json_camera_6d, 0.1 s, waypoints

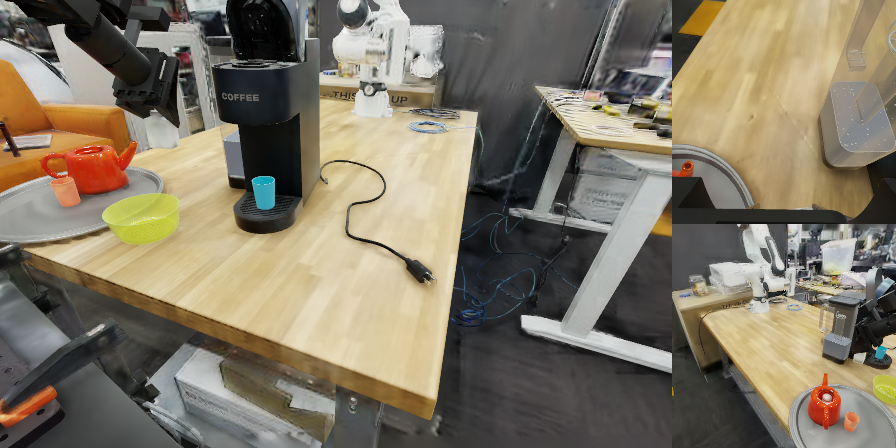R -333 -198 635, 12 19 97, 98 13 -15, 43. Camera 323, 2 -86 -51
{"arm": {"position": [-0.333, -0.198, 0.635], "rotation": [0.150, -0.974, 0.168, 0.981, 0.126, -0.150], "gripper": 0.043}}

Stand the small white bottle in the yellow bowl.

{"arm": {"position": [-0.333, -0.133, 0.575], "rotation": [0.125, -0.974, 0.187, 0.986, 0.102, -0.130], "gripper": 0.037}}
